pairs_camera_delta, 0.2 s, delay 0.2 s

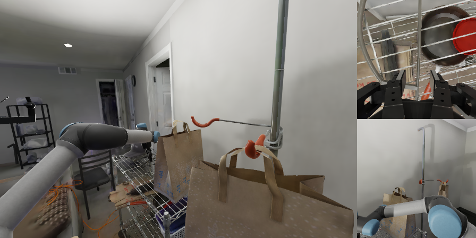R -232 327 1142, 19 96 22, 42 13 -90, 34. Camera 554, -3 -99 -16

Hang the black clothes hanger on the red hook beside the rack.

position x=+9 y=+34 z=+9 rotation rx=-0.1 ry=+0.0 rz=+0.0 grip=+1
